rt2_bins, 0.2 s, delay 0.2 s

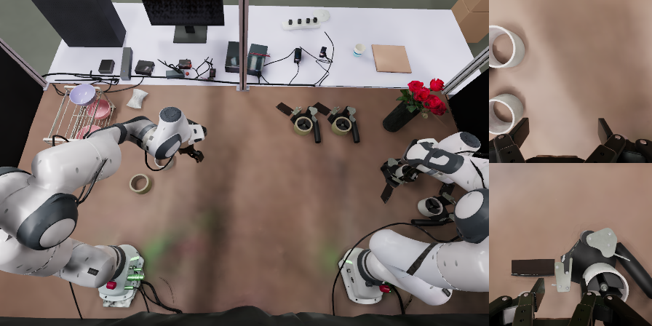R 394 -756 122, 0 1 -100, 81 -59 0, 50. L 450 248 157, 0 0 -100, -45 -89 0, 88. Camera 3 3 1182, 38 -1 -92, 1 -100 1

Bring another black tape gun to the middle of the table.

0 128 128 128 128 128 128 110 128 128 128 128 128 128 0
